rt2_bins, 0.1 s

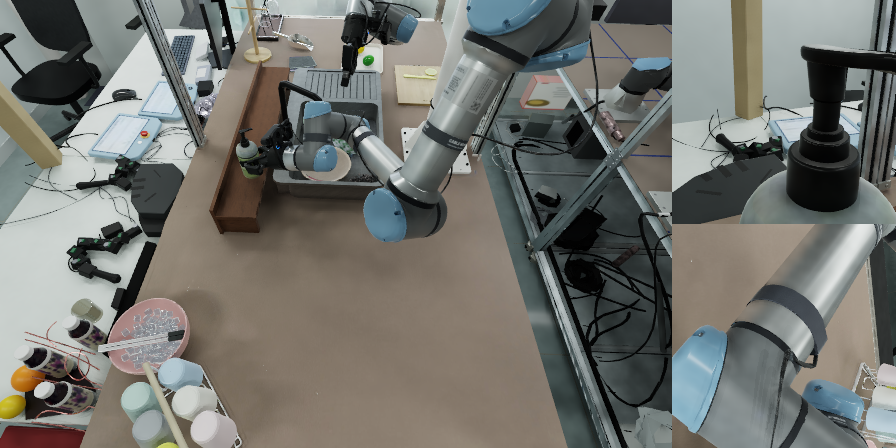R 380 203 433, 18 74 -64, 15 62 77, 0. L 691 294 213, 87 -35 -34, -37 -93 0, 66. Camera 378 1117 1003, 2 -58 -81, -100 -4 1

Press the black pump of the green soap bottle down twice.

0 128 128 128 128 128 128 255 102 117 128 129 128 117 179
